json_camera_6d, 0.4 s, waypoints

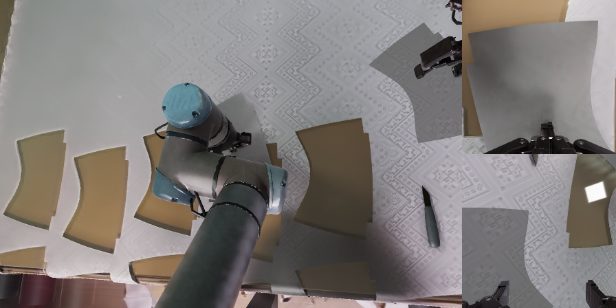R 405 -161 655, -21 25 95, -97 7 -23, 87. L 4 -19 826, 26 19 95, -97 2 26, 0. Camera 806, -21 -20 -96
{"right": {"position": [0.405, -0.161, 0.655], "rotation": [0.126, 0.965, -0.228, -0.970, 0.071, -0.233], "gripper": 0.087}, "left": {"position": [0.004, -0.019, 0.826], "rotation": [-0.033, 0.981, -0.192, -0.966, 0.018, 0.257], "gripper": 0.000}}

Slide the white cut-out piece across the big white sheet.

{"right": {"position": [0.405, -0.161, 0.655], "rotation": [0.127, 0.965, -0.230, -0.970, 0.072, -0.234], "gripper": 0.087}, "left": {"position": [-0.012, -0.016, 0.829], "rotation": [-0.033, 0.980, -0.199, -0.967, 0.019, 0.252], "gripper": 0.000}}
